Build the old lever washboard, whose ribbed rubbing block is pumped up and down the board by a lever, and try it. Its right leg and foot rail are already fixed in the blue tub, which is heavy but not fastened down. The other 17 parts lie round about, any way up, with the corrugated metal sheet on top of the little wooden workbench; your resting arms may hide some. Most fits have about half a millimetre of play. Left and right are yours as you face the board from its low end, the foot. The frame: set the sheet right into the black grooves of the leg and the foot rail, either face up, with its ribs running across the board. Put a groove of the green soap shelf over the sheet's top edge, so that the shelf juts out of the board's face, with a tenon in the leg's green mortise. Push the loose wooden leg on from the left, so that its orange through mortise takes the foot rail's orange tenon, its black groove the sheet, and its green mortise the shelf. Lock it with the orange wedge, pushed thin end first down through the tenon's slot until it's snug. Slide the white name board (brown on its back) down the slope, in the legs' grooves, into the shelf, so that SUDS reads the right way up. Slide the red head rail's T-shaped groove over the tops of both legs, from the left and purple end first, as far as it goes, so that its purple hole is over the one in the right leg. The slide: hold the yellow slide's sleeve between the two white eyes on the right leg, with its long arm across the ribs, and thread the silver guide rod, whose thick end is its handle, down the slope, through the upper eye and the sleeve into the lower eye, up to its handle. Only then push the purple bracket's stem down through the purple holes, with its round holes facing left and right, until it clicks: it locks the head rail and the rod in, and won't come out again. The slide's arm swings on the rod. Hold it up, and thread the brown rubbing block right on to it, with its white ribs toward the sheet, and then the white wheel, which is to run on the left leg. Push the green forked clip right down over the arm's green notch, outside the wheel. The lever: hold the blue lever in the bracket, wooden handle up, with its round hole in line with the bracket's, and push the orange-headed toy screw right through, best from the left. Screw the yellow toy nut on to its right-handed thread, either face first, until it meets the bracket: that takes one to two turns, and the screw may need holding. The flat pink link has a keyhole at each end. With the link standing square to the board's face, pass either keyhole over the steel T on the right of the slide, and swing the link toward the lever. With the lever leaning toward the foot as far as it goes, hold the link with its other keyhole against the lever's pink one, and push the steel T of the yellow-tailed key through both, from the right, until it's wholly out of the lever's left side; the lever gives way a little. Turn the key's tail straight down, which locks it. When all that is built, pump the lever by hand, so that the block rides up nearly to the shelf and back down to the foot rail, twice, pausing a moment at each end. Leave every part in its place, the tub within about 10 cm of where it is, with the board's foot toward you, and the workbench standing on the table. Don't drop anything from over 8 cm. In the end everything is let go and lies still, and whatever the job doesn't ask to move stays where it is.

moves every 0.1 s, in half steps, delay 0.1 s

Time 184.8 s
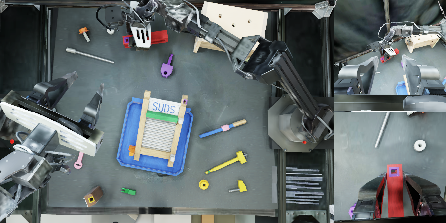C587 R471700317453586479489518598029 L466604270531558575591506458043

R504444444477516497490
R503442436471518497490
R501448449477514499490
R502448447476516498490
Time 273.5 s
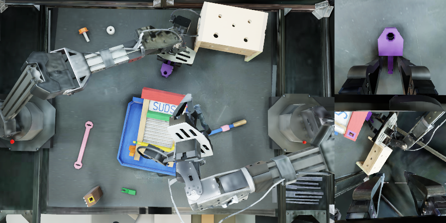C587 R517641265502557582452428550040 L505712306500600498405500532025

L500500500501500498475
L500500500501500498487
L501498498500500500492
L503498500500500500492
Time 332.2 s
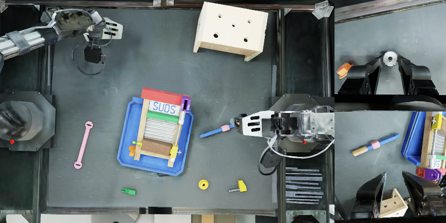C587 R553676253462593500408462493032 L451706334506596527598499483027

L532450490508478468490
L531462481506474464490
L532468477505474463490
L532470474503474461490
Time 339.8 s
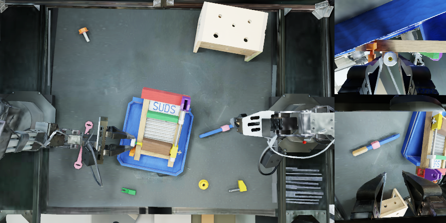C587 R553676253462593500408462493032 L476694234597523490518463591027

hold
hold
hold
L501494498502498504490
L500488497501496508490
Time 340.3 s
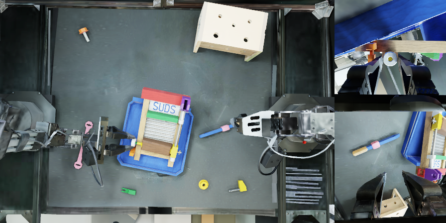C587 R553676253462593500408462493032 L476694234597524490518463591027

L498488496501498506490
L500490497
L501492496
L501492496
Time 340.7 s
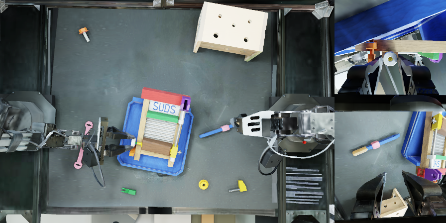C587 R553676253462593500408462493032 L476694234596527492518464591027

L501490496
L501490496
L501492498
L501496498
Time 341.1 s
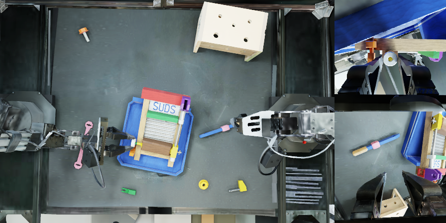C587 R553676253462593500408462493032 L476693234596526491518464591027

hold
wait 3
L506500499
L511500499
L514500499
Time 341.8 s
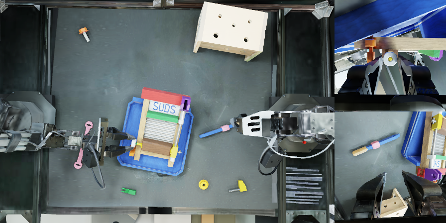C587 R553676253462593500408462493032 L477693234596526491518464591027

L514504499
L517504498
L516506500
L517506501
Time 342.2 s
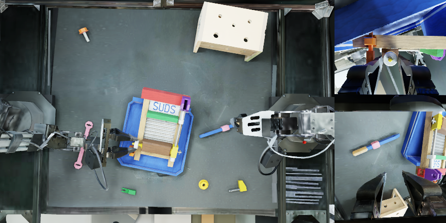C587 R553676253462593500408462493032 L480692233596525491518464591027

L517508501
L517506501
L512504502
L500500500
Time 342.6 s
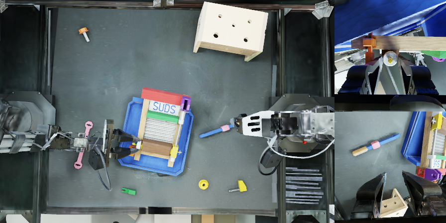C587 R553676253462593500408462493032 L481693232596527491519464591027

hold
hold
hold
hold
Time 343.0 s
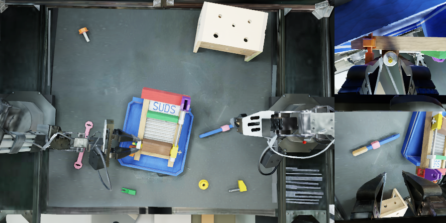C587 R553676253462593500408462493032 L481693232596526491518464591027

L502498501500500500514
L501500506500500500506
L502498504
hold
hold
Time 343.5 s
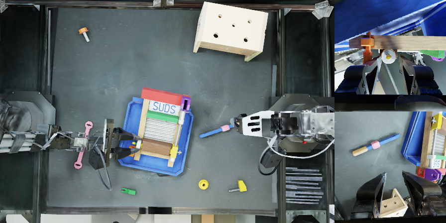C587 R553676253462593500408462493032 L481692233596526491518463591032

hold
hold
L499504502
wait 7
L474484500498502499505
L452466499495502496505
L458432491489504488500
L475408477484506482500
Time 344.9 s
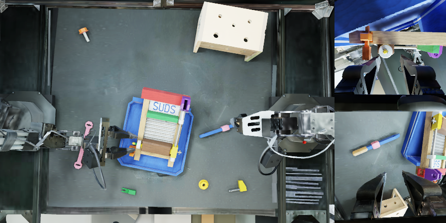C587 R553676253462593500408462493032 L477687233597523490517465592036

L498386467478506477500
L510376462475508474500
L520370457471510476500
L525364451469512478500
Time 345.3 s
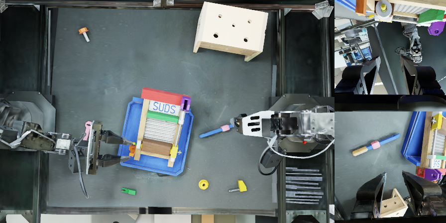C587 R553676253462593500408462493032 L478666229599507486516476596036

L526366443470516483500
L528366438470518486500
L531370430471520492500
L534374424471522497500
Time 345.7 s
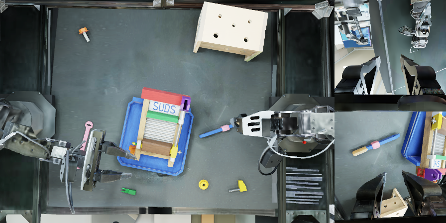C587 R553676253462593500408462493032 L483645220597496477522493597036

L538384415472524506500
L539392411474524513500
L539416411479524519500
L538440415483522524500
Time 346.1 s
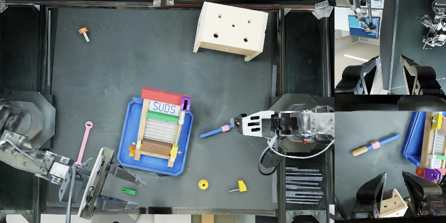C587 R553676253462593500408462493032 L490627206594498466534511593036

L533460431488516521500
L533480428496516527500
L535494423499518533500
L532514420507518539500
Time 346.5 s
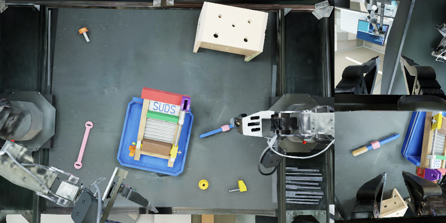C587 R553676253462593500408462493032 L496624196590513458539523589036

L527530426511518540500
L518546437513514541500
L512554445514510540500
L505562455511508540500
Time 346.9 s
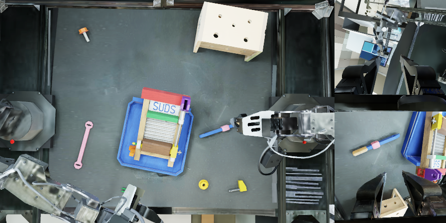C587 R553676253462593500408462493032 L500633186579539453539528588036

L500564459507504542500
L494570467509502543500
L490572471509500543500
L492544478505502525500
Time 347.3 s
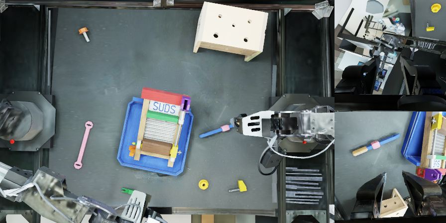C587 R553676253462593500408462493032 L499647182565561455530534589036

L488542483505500525500
L484552485507498532500
L486540486505500525500
L483544486507498526500
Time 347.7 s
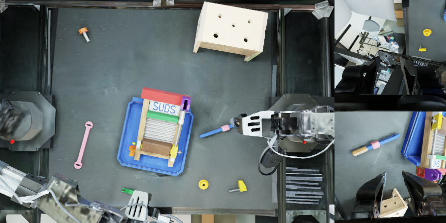C587 R553676253462593500408462493032 L497658182553574460522534592036

L479552491509496530500
L483540489507498523500
L481542492509498523500
L475550495510496529500
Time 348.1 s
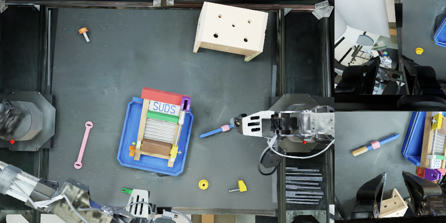C587 R553676253462593500408462493032 L494667182541584465512532594036

L479538494508498522500
L475542495511498524500
L472548500513494529500
L476538498509496523500
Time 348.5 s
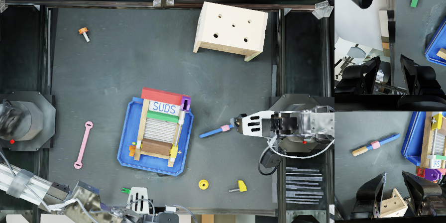C587 R553676253462593500408462493032 L489677184526593473503527596036

L473538501511496524500
L469546503516494528500
L476534501511496522500
L476532501512498520500
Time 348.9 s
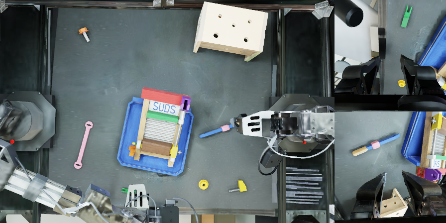C587 R553676253462593500408462493032 L484686186511598482494518598036

L475532503512496520500
L472536506514496521500
L483518499508498512500
L485512496505498509500
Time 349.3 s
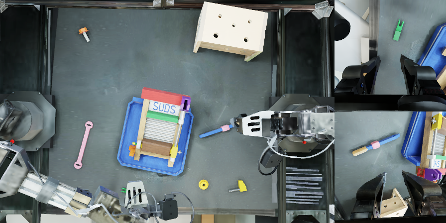C587 R553676253462593500408462493032 L480693189499599490489510599036

L487512497505498509500
L487512497505500509500
L490508497505500507500
L491506495503500505500
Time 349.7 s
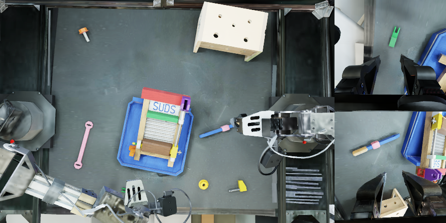C587 R553676253462593500408462493032 L477696190492599493487506599036

L492504494503500505500
L491504495503500505500
L492504494503500505500
L495502493
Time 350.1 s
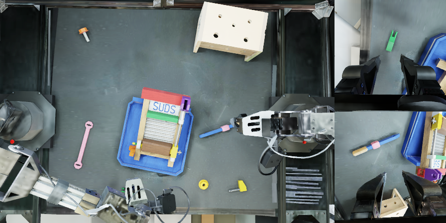C587 R553676253462593500408462493032 L476699191488599496486502599036

L496496492
L499494492
L500492490
L499492492
L499492492
L499492492
L501492493
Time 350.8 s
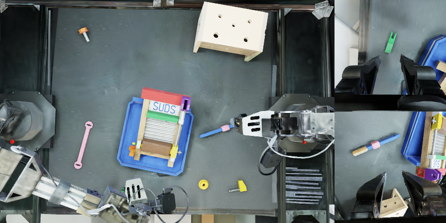C587 R553676253462593500408462493032 L475699191487599496486502599036

L501492493
L501494496
L501496498
hold
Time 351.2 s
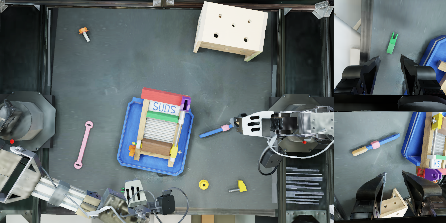C587 R553676253462593500408462493032 L475698190487599496486502599036

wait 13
L497522497
L495538496502500501500
L492552501
L485560503505500507500
